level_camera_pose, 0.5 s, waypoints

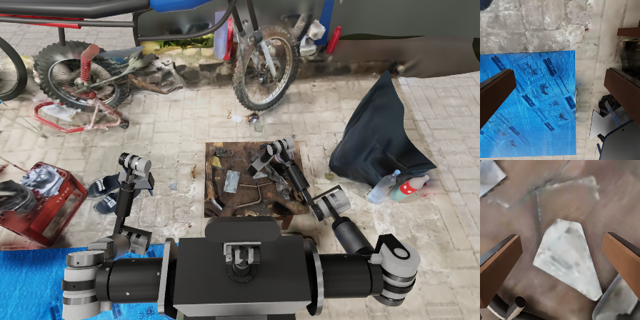R 98 1354 816, -20 96 20, 69 0 73, 64. L -458 1291 643, 0 100 -3, 100 0 1, 74. Camera 1388, 1 84 55, 100 -1 0
R524839454480596520569500573064 L385823411500600497600500501074

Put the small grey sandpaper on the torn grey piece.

R524843454480596520569499573064
